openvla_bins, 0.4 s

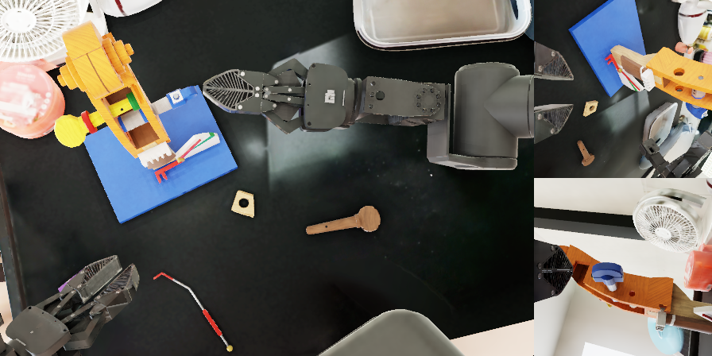R -65 -99 713, -99 -8 -9, -8 100 -2, 0. L -195 125 802, 57 -56 60, 81 27 -52, 30. Camera 928, 0 -18 -98

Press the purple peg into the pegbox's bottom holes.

128 128 128 128 128 128 0 93 144 141 145 113 156 75
